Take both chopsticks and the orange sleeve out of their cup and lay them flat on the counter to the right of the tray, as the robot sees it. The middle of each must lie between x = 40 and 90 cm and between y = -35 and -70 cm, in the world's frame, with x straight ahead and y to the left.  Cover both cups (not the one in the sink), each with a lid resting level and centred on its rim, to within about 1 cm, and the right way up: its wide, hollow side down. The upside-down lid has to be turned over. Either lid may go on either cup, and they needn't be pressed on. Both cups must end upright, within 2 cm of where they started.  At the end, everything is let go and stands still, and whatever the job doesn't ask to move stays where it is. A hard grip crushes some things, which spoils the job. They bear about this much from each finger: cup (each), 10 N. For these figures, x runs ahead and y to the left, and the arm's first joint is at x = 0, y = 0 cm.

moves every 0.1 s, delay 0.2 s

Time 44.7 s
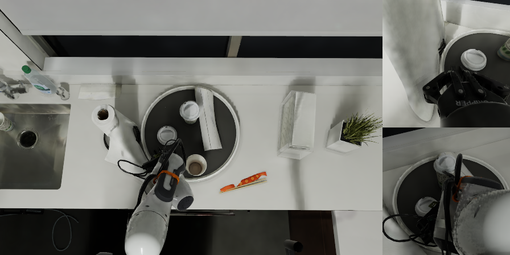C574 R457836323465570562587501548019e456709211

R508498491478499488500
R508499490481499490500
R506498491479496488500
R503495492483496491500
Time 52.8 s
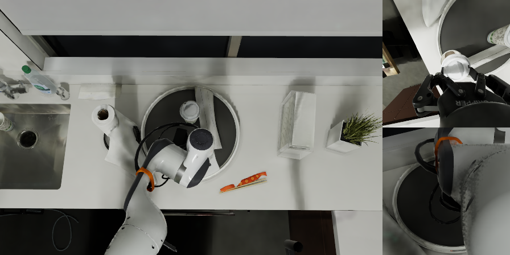C574 R503804304499600499532502595077e447702205

R500494497501497499490
R500495497
R500496498
R500499498
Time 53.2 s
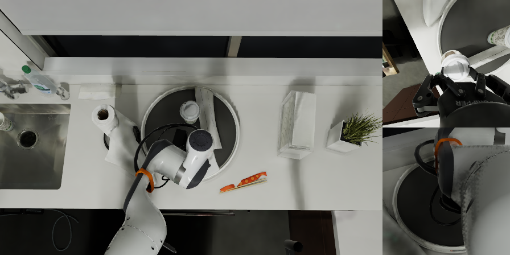C574 R503803303500600499530501595077e447701204

hold
R501502500
R502502500
R502501501
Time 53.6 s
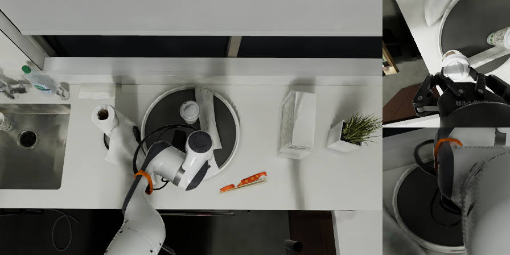C574 R503802303500600500530500596077e446701203

R502500501
R502500501
R502500501
R502500501
R502500501
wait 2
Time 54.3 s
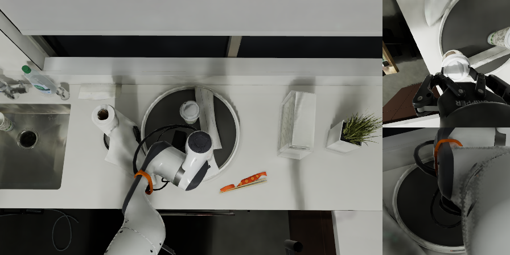C574 R503802303500600500529500596077e446701203

hold
hold
hold
hold
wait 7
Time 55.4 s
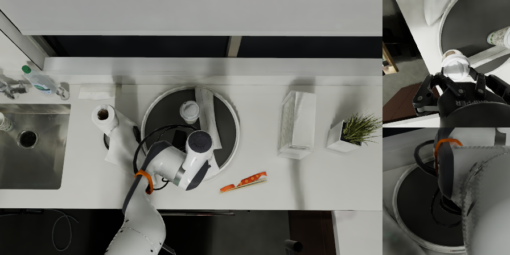C574 R503802303501600500529500596077e446701203

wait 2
R496504499
R493507499
R492513499
R492517499
R493519499
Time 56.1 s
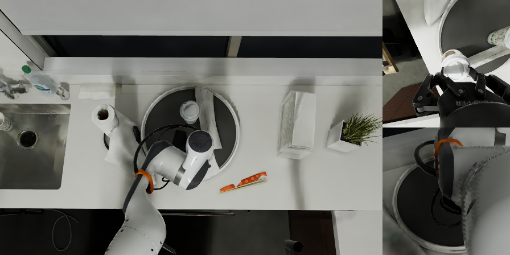C574 R503803303500600499529501596077e447701204

R493516498
R494514498
R494511498
R494511499
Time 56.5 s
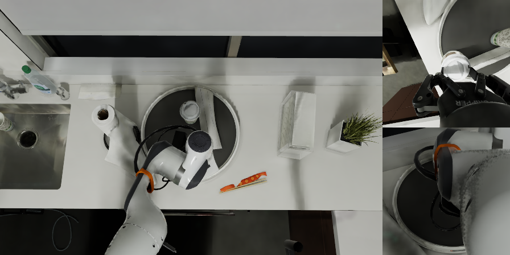C574 R503808303500600498529502596077e447702205

R494510499
R494509499
R493509498
R493507498
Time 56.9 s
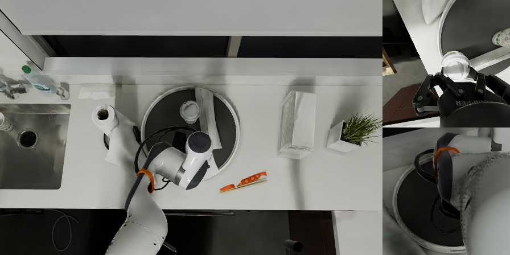C574 R503810303500600498529502596077e447702206

R493505498
R494503499
R494502499
R494502498
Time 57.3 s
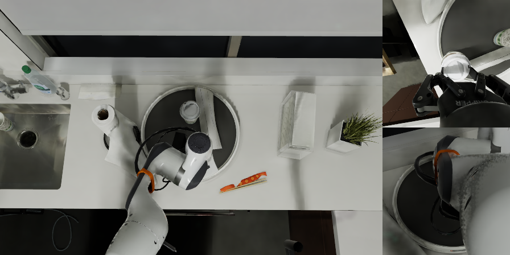C574 R503811303500600499529501596077e447703207

R495500498
R496498498
R498497498
R499496498
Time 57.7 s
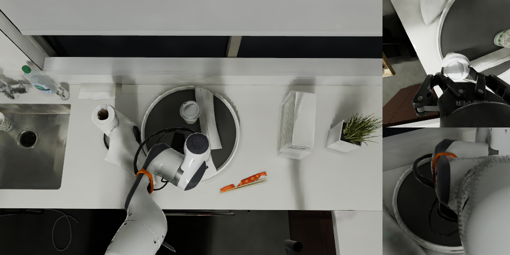C574 R502813303501600499529501596077e447703206

R500497498
hold
hold
hold
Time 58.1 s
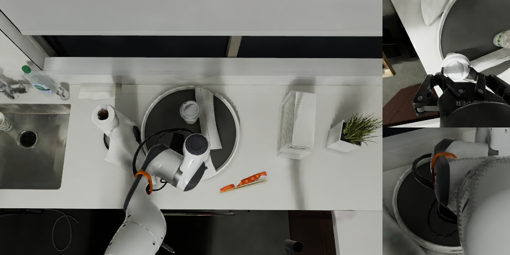C574 R501812303501600500529500596077e447702206

hold
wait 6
R500501501500500500514
R500501501500500500511
R500501501500500500511
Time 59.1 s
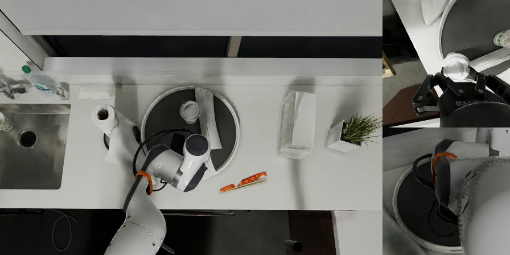C574 R501812302501600499530500595077e447702205

R500501501500500500506
hold
hold
hold
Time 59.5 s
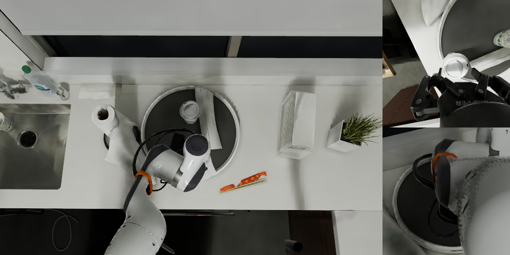C574 R501812302500600499530500595088e447702205

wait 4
R500491501
R500483500
R496467493
R492452485
R484441470
R478435458
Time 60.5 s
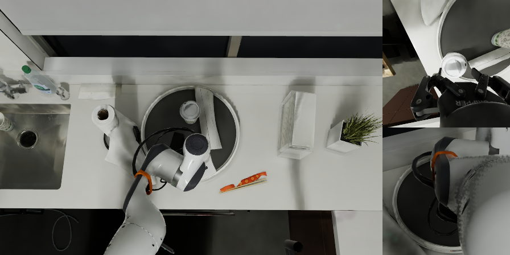C574 R501808303501600500530499595088e445700203

R475444451
R474455447
R478473453
R483485460
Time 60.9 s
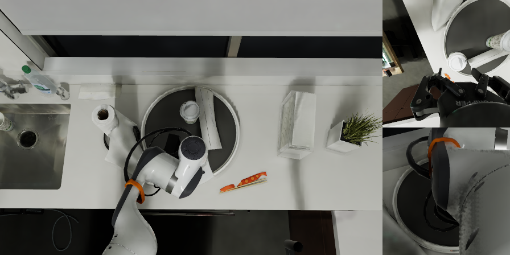C574 R496791295499600502530499595088e441696193

R490494471497500498500
R495499479497500498500
R498500485497500498500
R500499488497500498500
